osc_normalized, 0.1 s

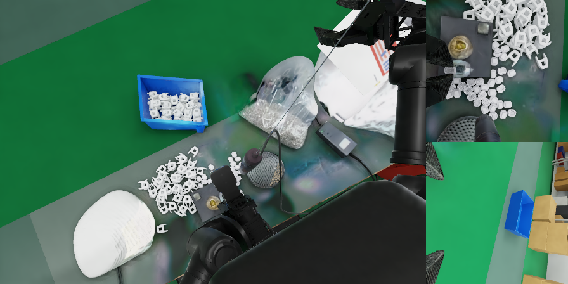R 496 -432 237, 76 32 -56, 39 -92 -1, 95. L 185 -20 59, 28 1 -96, 3 -100 0, 12. Camera 171 38 981, 20 -10 -98, -45 -89 0

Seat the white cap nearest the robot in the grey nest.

[0.000, 0.000, 0.000, 0.000, 0.000, 0.000, -1.00, 0.024, 0.010, -0.011, 0.005, -0.009, -0.020, 0.90]
